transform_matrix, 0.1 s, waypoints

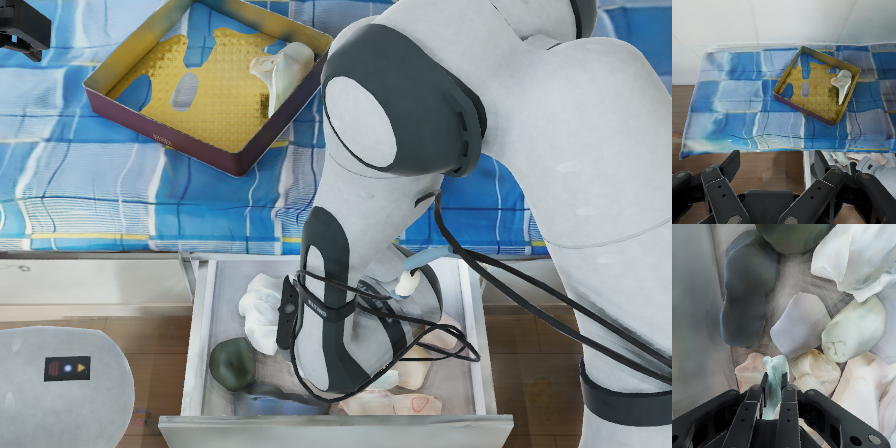R 257 -26 -198, -10 -6 -99, 99 -5 -9, 18. L 347 338 344, 48 0 -88, 0 -100 0, 89. Camera -199 -3 851, 57 1 -82, 2 -100 0
right matrix: 0.040 0.995 -0.096 0.257 0.997 -0.046 -0.062 -0.026 -0.067 -0.093 -0.993 -0.198; gripper: 0.018
left matrix: 0.875 -0.002 0.483 0.347 -0.001 -1.000 -0.002 0.338 0.483 0.001 -0.875 0.344; gripper: 0.089

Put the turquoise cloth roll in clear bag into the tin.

right matrix: 0.042 0.993 -0.112 0.254 0.996 -0.051 -0.074 -0.029 -0.079 -0.108 -0.991 -0.128; gripper: 0.000
